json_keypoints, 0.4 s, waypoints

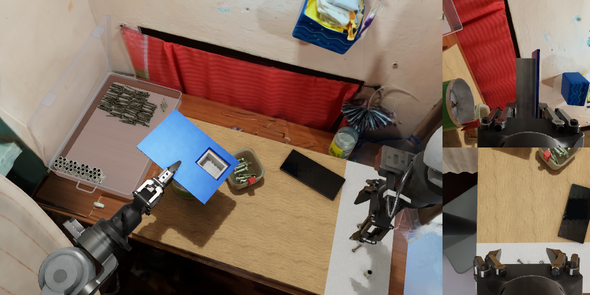R 288 -301 183, 9 15 -99, 84 -54 -1, 79. L 489 23 208, 59 -81 0, -19 -15 97, 34. Camera 123 27 896, 49 -14 -86, -27 -96 0
{"right": {"points": [277.7, -318.0, 301.0, 246.5, -273.7, 183.0, 330.0, -327.4, 182.5]}, "left": {"points": [418.3, 119.6, 208.8, 483.7, 18.6, 234.4, 494.1, 26.4, 182.2]}}

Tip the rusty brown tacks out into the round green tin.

{"right": {"points": [277.9, -317.9, 301.1, 246.2, -273.3, 183.1, 330.6, -327.6, 182.6]}, "left": {"points": [392.8, 131.1, 168.6, 464.0, 34.6, 179.4, 466.8, 36.5, 159.7]}}
